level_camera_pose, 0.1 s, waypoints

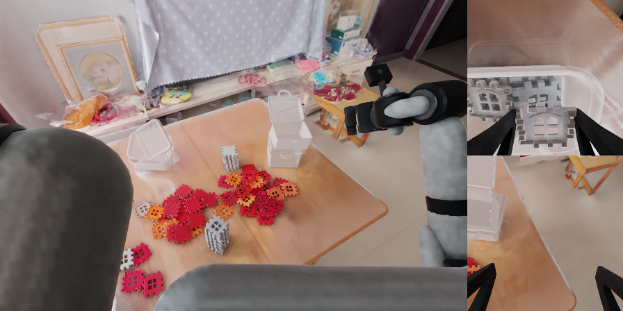R 340 362 477, 14 68 72, 98 -21 1, 89. L -352 622 45, 0 100 -1, -41 -1 -91, 52. Base. Camera 681, 0 72 69, 100 0 0
R585591369514568572598479501089 L412656261500600499459499409052 B500500500

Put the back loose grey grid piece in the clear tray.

L412659261501600499458499409046 B500500501
